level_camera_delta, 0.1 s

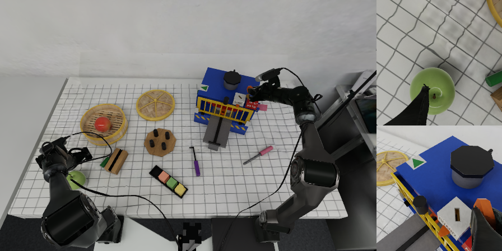R 280 620 587, -44 58 69, 85 2 52, 9. L -441 781 320, -20 93 29, 81 -1 59, 98. Camera 910, 2 84 55, 100 -2 0

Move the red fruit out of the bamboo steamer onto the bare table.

R472495512502502498491 L518481570502495502501
